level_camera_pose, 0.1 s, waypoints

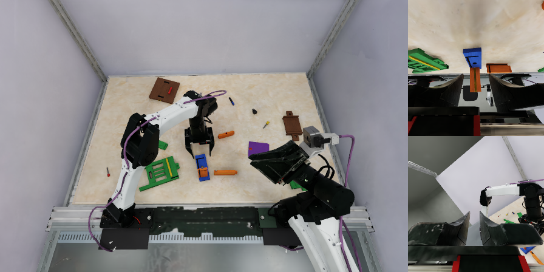R 118 485 199, -80 -50 33, -2 58 81, 24. L -34 793 354, 7 95 -29, 99 -4 11, 65. Camera 862, -2 88 48, 100 3 0
R529621300420450533498558581024 L492698339507595471599496511065

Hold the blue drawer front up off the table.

R529621300420450533497558581024 L491703338506594467599499516066
